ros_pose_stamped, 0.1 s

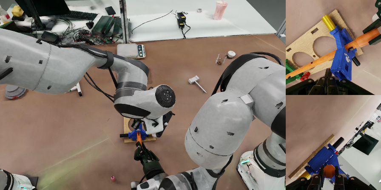R 129 -18 66, 92 29 -27, -1 70 71, 22. L 231 -12 127, 34 25 -91, -80 58 -14, 1. Camera -202 3 857, 62 -6 -79, -10 -99 0
right_pose: {position: {x: 0.1295, y: -0.0177, z: 0.0662}, orientation: {x: 0.206, y: 0.771, z: 0.324, w: 0.507}}
right_gripper: {position: 0.0222}
left_pose: {position: {x: 0.2315, y: -0.0121, z: 0.1265}, orientation: {x: -0.459, y: 0.862, z: 0.031, w: 0.213}}
left_gripper: {position: 0.0006}

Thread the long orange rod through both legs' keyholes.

right_pose: {position: {x: 0.1339, y: -0.0174, z: 0.0652}, orientation: {x: 0.209, y: 0.772, z: 0.324, w: 0.506}}
right_gripper: {position: 0.0000}
left_gripper: {position: 0.0000}
